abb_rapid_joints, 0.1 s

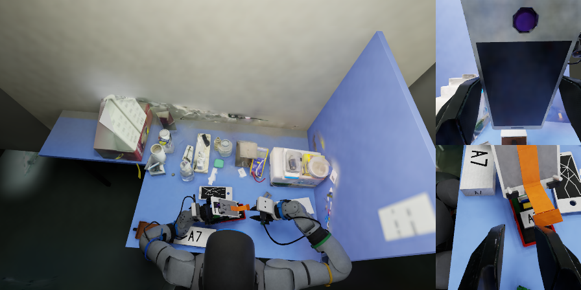R joints -29 -76 23 -29 51 30 56, 206 -90 163, 1 76 -65, 100 -7 -7, 25. L joints -32 54 -77 2 -71 -66 -42, 210 23 201, 18 -84 52, -98 -21 0, 64. Camera 6 42 1026, 50 2 -87, 8 -100 2
T_ROB_R: MoveAbsJ [-29.5,-76.4,22.6,-28.9,50.8,30.3,55.7], vmax, fine, tool0;
T_ROB_R: g_MoveTo 25.2;
T_ROB_L: MoveAbsJ [-32.2,54.5,-76.8,2.3,-71.5,-65.8,-42.2], vmax, fine, tool0;
T_ROB_L: g_MoveTo 64.0;

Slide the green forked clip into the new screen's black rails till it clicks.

T_ROB_R: MoveAbsJ [-27.6,-77.8,23.9,-29.8,48.7,31.4,53.7], vmax, fine, tool0;
T_ROB_R: g_MoveTo 26.5;
T_ROB_L: g_MoveTo 52.5;
